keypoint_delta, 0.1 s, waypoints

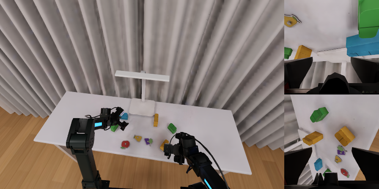R 207 814 313, -15 78 61, -9 61 -79, 80. L -127 883 509, 57 68 46, -71 14 69, 80. Camera 983, 0 76 65, 100 -1 0

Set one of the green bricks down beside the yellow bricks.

R499500500501497503501503496 L475500488452505508481517528
